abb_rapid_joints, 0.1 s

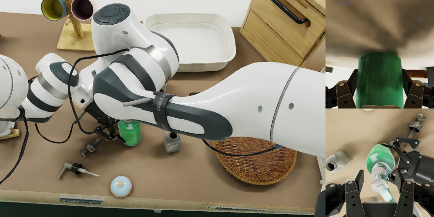R joints 18 14 35 -99 -7 109 -107, 387 93 176, -2 -1 -100, 30 95 -1, 57. L joints -18 12 2 -131 -59 107 -38, 391 97 32, -39 -75 -54, 89 -46 -1, 70. Camera -3 1 851, 52 -1 -86, 4 -100 4
T_ROB_R: MoveAbsJ [18.0,13.9,34.8,-98.7,-6.7,109.3,-107.1], vmax, fine, tool0;
T_ROB_R: g_MoveTo 56.8;
T_ROB_L: MoveAbsJ [-17.8,12.4,1.9,-131.2,-59.3,107.1,-37.9], vmax, fine, tool0;
T_ROB_L: g_MoveTo 70.1;

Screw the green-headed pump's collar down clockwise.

T_ROB_R: MoveAbsJ [17.8,13.6,34.6,-101.4,-7.1,112.8,-106.7], vmax, fine, tool0;
T_ROB_L: g_MoveTo 29.8;
